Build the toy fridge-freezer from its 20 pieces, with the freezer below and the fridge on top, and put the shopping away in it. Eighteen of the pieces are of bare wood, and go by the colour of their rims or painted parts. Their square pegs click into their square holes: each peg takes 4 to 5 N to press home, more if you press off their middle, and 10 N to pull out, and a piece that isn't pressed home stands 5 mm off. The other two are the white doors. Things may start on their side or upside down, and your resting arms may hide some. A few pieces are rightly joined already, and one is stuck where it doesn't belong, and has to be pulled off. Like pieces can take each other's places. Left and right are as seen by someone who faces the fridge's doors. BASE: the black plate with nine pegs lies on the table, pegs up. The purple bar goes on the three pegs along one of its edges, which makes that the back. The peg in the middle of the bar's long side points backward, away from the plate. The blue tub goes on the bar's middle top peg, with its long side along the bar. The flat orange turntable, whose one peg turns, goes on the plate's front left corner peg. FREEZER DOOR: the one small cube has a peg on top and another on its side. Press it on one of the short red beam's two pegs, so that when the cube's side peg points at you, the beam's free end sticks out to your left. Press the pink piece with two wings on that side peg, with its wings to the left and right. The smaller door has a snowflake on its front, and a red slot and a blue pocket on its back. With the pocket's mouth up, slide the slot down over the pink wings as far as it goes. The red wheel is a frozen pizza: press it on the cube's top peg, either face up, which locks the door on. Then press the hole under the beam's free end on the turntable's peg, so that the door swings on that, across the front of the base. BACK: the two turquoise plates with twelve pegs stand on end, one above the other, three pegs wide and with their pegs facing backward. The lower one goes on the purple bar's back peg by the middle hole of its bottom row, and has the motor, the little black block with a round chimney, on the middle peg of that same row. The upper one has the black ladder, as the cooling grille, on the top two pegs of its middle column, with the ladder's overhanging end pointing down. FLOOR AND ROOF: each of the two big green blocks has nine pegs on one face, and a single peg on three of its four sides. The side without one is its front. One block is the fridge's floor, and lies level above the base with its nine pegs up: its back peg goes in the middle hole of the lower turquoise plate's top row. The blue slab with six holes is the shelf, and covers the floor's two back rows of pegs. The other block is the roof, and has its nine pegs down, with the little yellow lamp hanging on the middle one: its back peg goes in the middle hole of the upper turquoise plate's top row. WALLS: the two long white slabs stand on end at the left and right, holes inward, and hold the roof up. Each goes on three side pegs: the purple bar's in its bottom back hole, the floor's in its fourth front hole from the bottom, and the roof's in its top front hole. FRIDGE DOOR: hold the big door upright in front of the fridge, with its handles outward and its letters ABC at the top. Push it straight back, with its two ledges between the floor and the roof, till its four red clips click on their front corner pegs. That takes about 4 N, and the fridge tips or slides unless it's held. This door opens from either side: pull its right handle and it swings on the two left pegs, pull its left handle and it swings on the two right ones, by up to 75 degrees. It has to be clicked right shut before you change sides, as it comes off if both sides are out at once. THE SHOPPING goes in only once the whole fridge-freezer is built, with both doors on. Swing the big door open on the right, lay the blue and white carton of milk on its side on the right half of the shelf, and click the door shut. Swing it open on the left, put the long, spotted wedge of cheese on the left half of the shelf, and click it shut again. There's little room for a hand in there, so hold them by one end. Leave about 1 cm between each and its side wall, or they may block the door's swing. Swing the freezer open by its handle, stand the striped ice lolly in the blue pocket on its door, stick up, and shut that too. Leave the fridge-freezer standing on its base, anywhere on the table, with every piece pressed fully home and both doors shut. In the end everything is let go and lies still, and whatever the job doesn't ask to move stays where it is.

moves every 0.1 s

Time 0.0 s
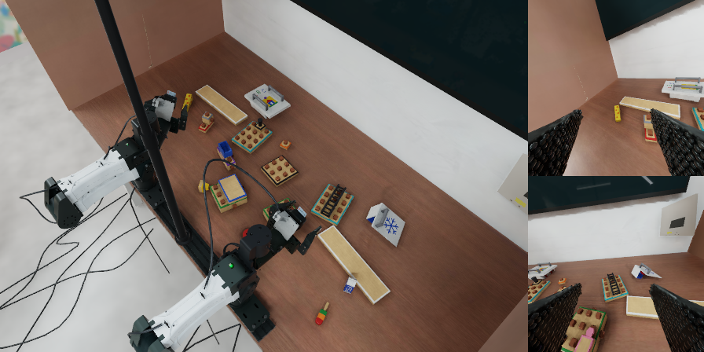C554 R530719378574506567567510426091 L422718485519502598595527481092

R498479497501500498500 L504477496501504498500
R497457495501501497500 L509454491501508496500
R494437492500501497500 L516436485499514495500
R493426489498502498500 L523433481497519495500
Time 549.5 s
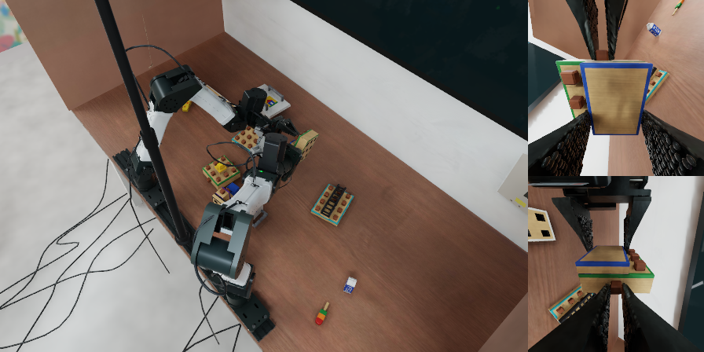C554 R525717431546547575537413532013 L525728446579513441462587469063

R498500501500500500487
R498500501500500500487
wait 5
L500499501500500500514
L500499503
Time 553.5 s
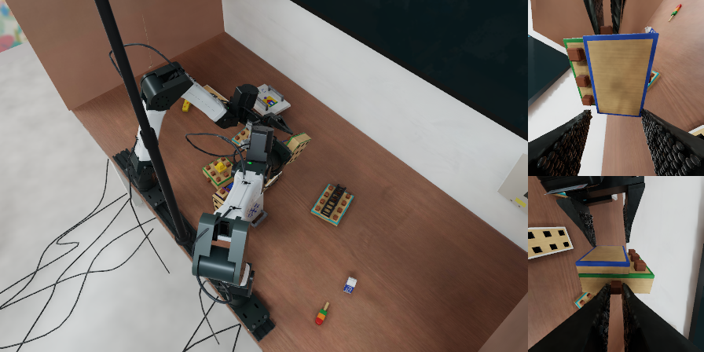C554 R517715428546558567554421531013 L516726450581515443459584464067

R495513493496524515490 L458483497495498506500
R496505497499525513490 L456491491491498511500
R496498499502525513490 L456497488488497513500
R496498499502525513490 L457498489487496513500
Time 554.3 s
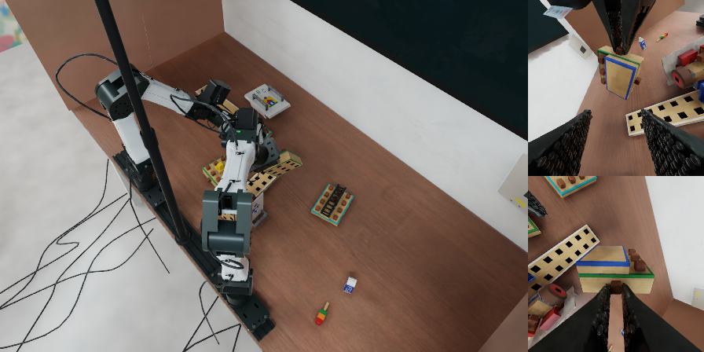C554 R508720424545581538584447510013 L490727449581529449442554439067

R493504500501524512490 L458507490488496513500
R492505500500523513490 L459508490488496512500
R490507500499522514490 L460509490489496512500
R488508501499522515490 L460511489489496511500
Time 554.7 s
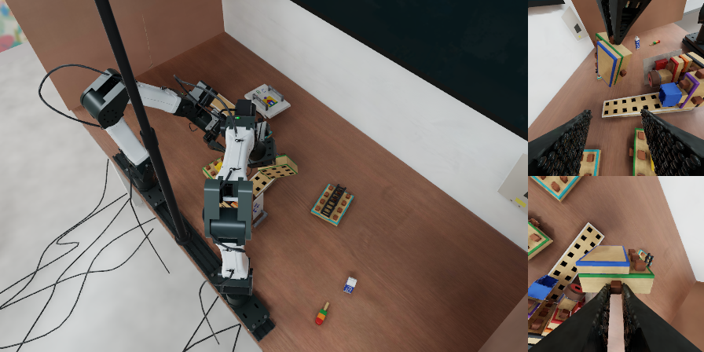C554 R506720423541588526591460492013 L476731447579538451440529426067

R488509500499522515490 L461513490490497510500
R489509499498522515490 L461515491491497510500
R489509499497521515490 L462518491491497510500
R489509500498520514490 L465520491493498509500
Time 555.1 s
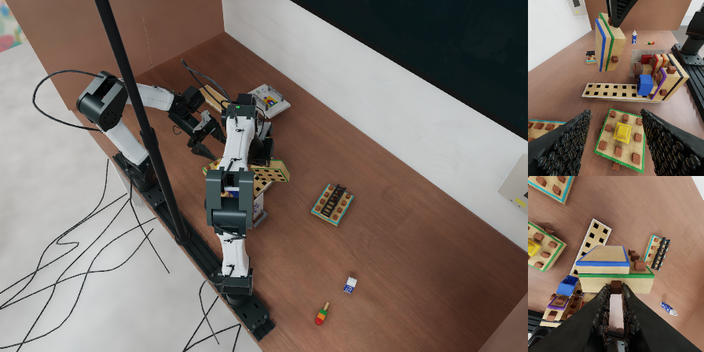C554 R501721422531594516593474474013 L463736446575544451443505418067

R491509500498516511490 L475516492495499505500
R491510498497516512490 L486510492
R491510497496517513490 L494504492500503498500
R490511497495519515490 L496502491500503498500
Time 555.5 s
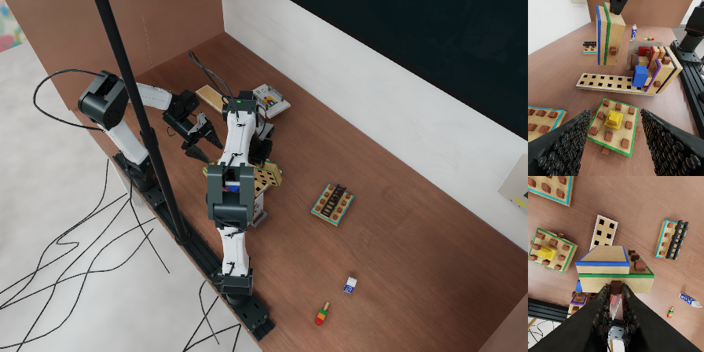C554 R497722422520597511590486460013 L459739446574547451444501417067

R489511497495520516490 L497501492499502498500
R488513497495521516490 L497500492498502498500
R487514497495521516490 L497500492498502498500
R491512498495515512490 L497500492498502498500
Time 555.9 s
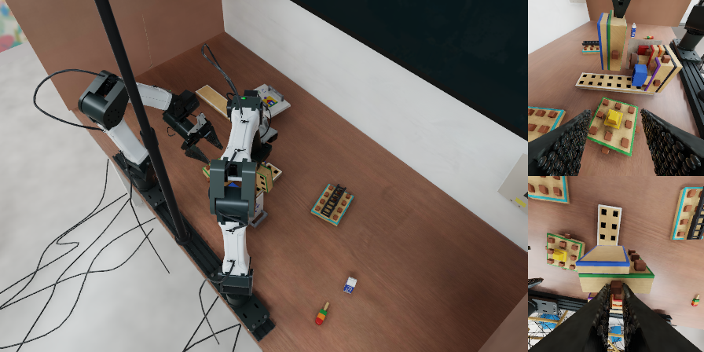C554 R493724421507600506582498443013 L458740446573548451444502417067

R494513498496510508490 L498499492498501498500
R496513499496506505490 L498499492498501498500
R497515498496504504490 L498499492497501498500
R498518498495503503490 L498499491497501498500
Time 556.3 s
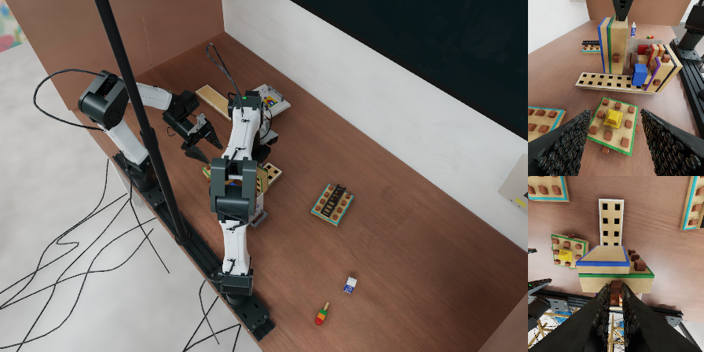C554 R491725421502600505579501438013 L458740446573548451444502417067

R498520498495502503490 L498499492497501498500
R497521497495502503490 L498499491497501498500
R498520495495501502490 L498499492497501498500
R498519492494501502490 L498499491497501498500
